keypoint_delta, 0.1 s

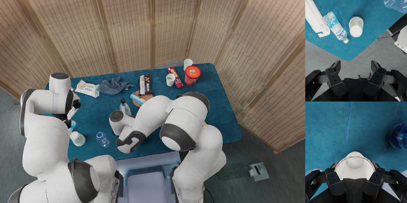R -172 1133 381, 0 100 -1, 95 0 -30, 66. L -483 912 381, -29 90 -31, 74 1 -67, 70. Camera 1190, 0 87 50, 100 -1 0

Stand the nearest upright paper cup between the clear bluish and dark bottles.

R498505501507500500499499505 L500500500503500497497500503
